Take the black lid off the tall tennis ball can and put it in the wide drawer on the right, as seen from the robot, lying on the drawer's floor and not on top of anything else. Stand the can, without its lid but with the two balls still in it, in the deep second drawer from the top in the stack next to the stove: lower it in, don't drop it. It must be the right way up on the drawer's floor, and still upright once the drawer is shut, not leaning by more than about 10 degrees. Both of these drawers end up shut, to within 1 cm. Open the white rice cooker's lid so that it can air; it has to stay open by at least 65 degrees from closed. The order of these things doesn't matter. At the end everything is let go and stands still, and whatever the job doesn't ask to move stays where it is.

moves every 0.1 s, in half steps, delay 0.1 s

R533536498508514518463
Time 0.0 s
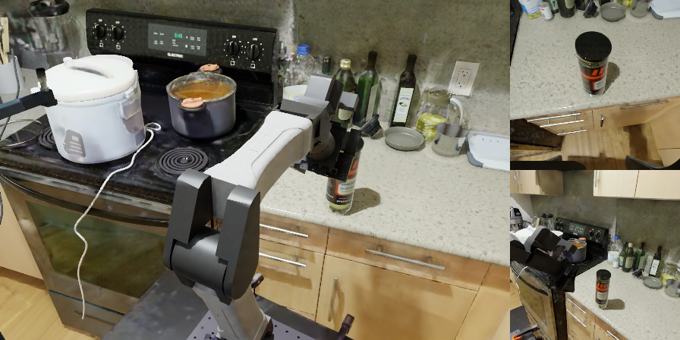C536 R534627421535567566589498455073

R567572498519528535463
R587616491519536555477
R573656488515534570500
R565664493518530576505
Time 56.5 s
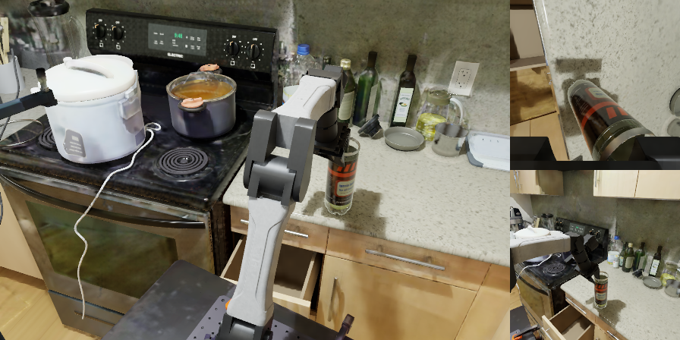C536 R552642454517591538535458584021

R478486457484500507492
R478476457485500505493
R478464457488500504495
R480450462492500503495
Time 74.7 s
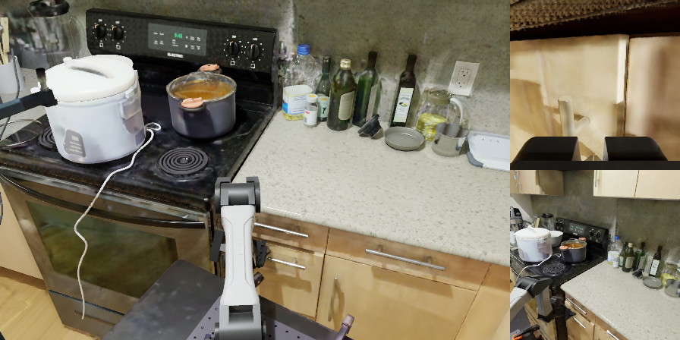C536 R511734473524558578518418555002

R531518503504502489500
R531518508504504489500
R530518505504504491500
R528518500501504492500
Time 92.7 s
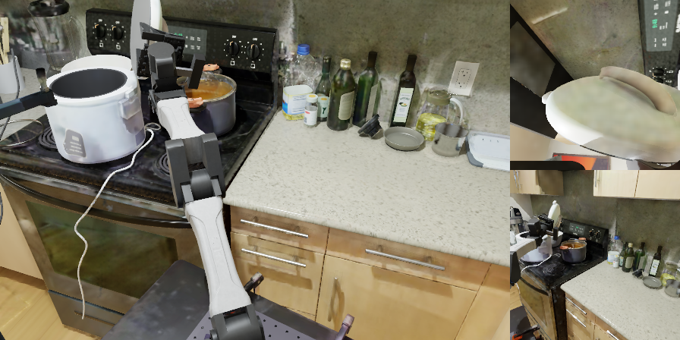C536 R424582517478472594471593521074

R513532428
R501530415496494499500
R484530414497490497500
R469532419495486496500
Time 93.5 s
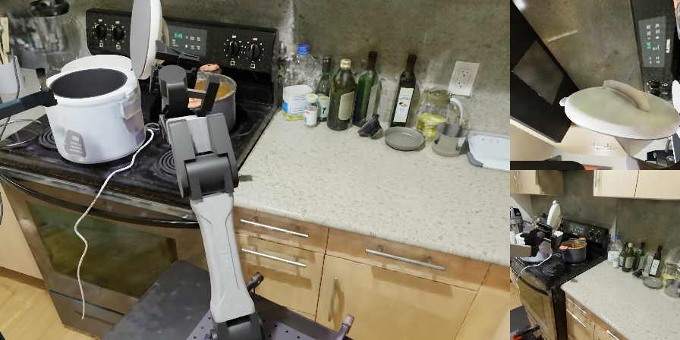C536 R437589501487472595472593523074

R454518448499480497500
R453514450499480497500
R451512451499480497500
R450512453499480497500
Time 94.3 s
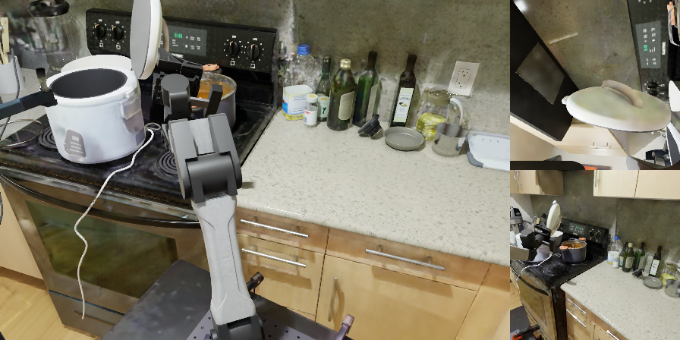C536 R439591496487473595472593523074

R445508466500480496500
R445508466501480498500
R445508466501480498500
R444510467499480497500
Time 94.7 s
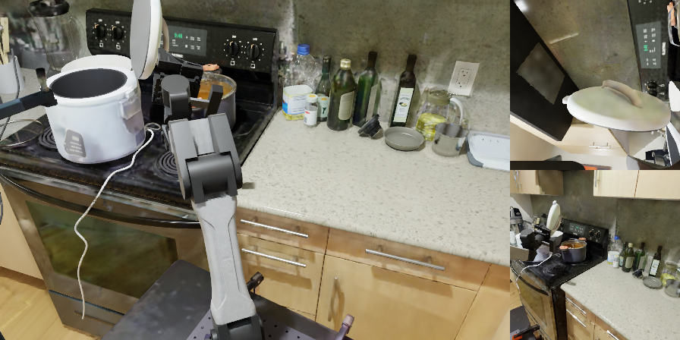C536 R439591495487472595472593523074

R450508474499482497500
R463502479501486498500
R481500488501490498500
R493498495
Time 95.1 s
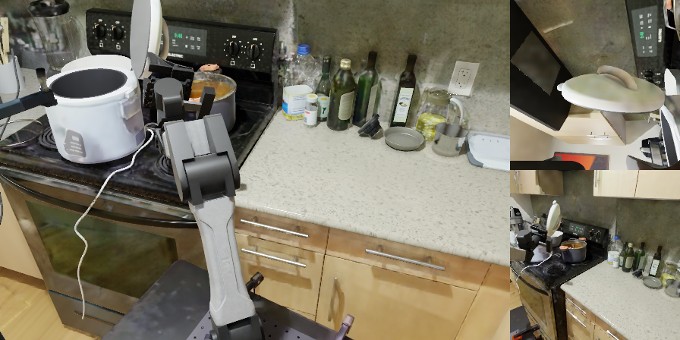C536 R432592492481473594472594521074

hold
hold
hold
R504500501
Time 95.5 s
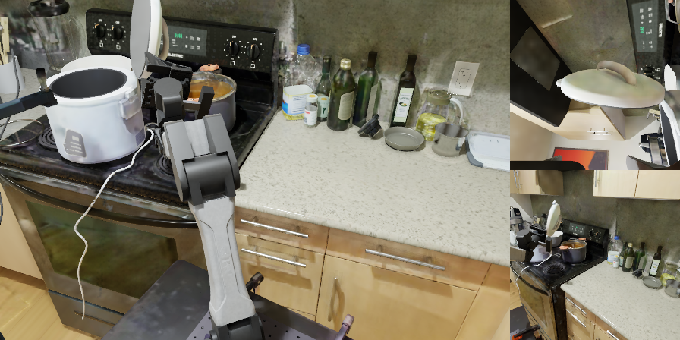C536 R431592491478473594472594521074

R504500501
hold
hold
hold
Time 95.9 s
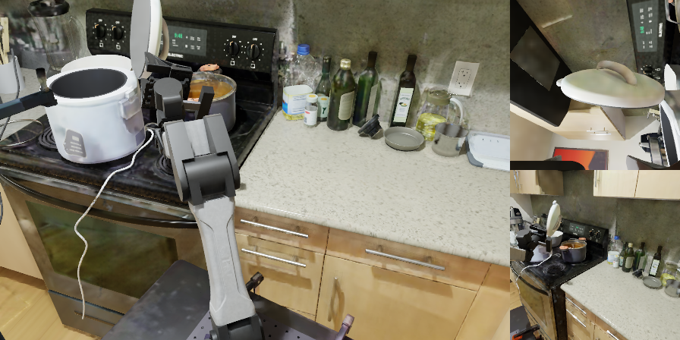C536 R431592491478473594472594521074

hold
hold
hold
hold
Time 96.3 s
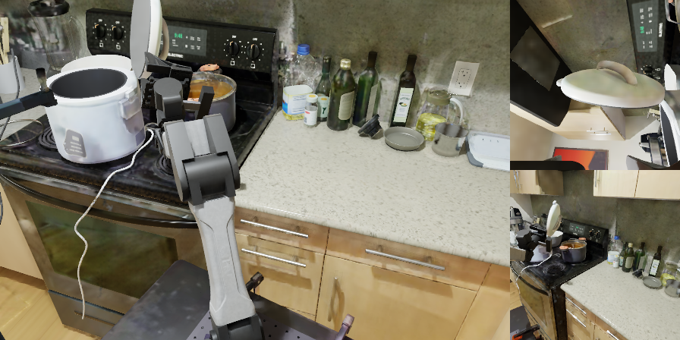C536 R431592491478473594472594521074

hold
hold
hold
hold
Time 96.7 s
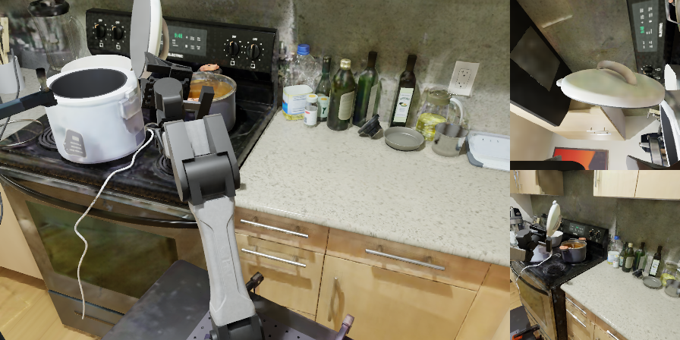C536 R431592491478473594472594521074

done
